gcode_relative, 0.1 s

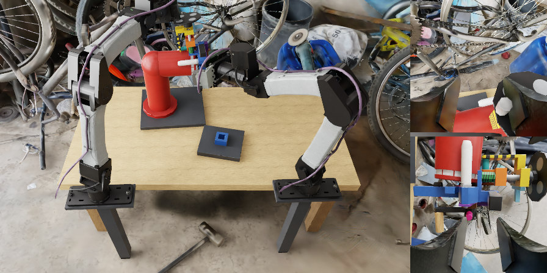R 367 -36 713, 72 66 -23, 19 12 97, 43. L 527 107 799, 94 -24 -26, -19 -96 19, 61. Camera -578 26 1402, 66 -3 -75, -4 -100 0

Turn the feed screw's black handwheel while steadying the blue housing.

T1 G91 G1 X0.0 Y-0.1 Z0.3 A-0.1 B-0.1 C-0.1 S42.0
T2 G91 G1 X0.0 Y0.0 Z0.5 A0.0 B0.0 C0.0 S60.3
